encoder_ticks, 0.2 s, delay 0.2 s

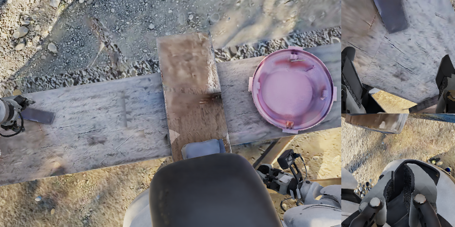R joints -77 7 -1 -118 -19 -18 -35, 133 -254 73, 50 69 -53, 35 -71 -61, 10. L joints 28 -23 -25 -72 -23 48 -60, 436 475 131, 10 -13 -99, 79 -59 16, 83. Camera 184 35 1247, 16 -2 -99, -15 -99 0
1167,2125,2042,704,1833,1848,1650,10,2363,1787,1759,1226,1789,2599,1369,83

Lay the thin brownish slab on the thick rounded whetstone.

1167,2125,2042,704,1833,1848,1650,10,2339,1732,1745,1401,1776,2617,1362,83
